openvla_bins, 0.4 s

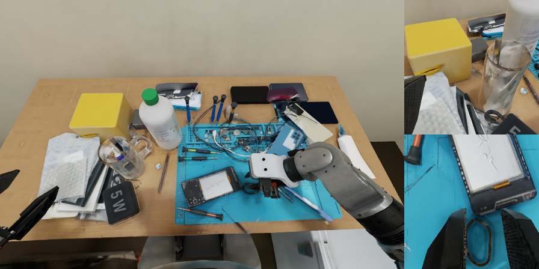R 118 119 419, -59 41 70, 1 -86 51, 22. L -286 81 281, 32 -68 66, 94 29 -16, 82. Camera 501, 2 -46 -89

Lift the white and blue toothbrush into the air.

184 141 140 128 135 197 68 128 128 128 128 128 128 255
